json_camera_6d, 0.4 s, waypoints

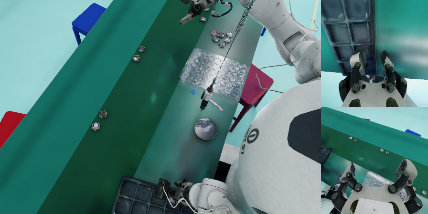R 71 -367 797, -83 22 52, 1 -91 40, 120. L 61 340 837, -39 27 88, 28 -88 39, 40. Camera 962, 0 -40 -92
{"right": {"position": [0.071, -0.367, 0.797], "rotation": [-0.564, -0.338, -0.753, 0.008, -0.915, 0.404], "gripper": 0.120}, "left": {"position": [0.061, 0.340, 0.837], "rotation": [-0.878, -0.396, -0.269, 0.276, -0.879, 0.389], "gripper": 0.040}}

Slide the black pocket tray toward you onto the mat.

{"right": {"position": [0.071, -0.367, 0.797], "rotation": [-0.564, -0.338, -0.753, 0.008, -0.915, 0.404], "gripper": 0.120}, "left": {"position": [0.068, 0.342, 0.843], "rotation": [-0.881, -0.387, -0.272, 0.268, -0.882, 0.388], "gripper": 0.040}}
